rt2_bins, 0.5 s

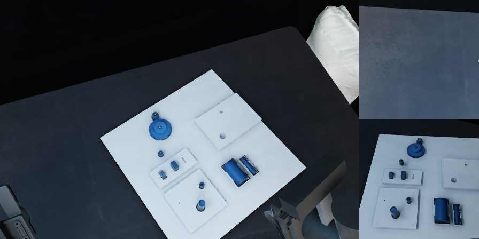R 179 -189 217, 73 22 -65, 30 -95 1, 28. L 330 251 208, 73 0 -69, 1 -100 1, 74. Camera 148 7 755, 42 -18 -89, -37 -93 1

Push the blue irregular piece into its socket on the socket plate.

0 120 123 134 129 127 129 160 128 128 128 128 128 128 1
